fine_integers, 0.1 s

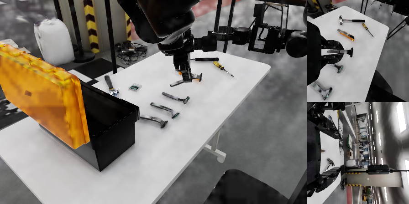R 383 -272 229, 100 2 -4, 2 -100 -7, 105. L 370 -83 84, 0 -48 -88, -50 76 -42, 14. Camera -36 663 544, 51 -65 -57, -79 -62 0
38274,-27216,22911,-22233,602,-21271,10520,36961,-8305,8438,7520,-28319,7257,1370

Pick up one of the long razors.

38280,-27285,22910,-22226,625,-21282,10520,37253,-7298,9718,12132,-24086,8539,0
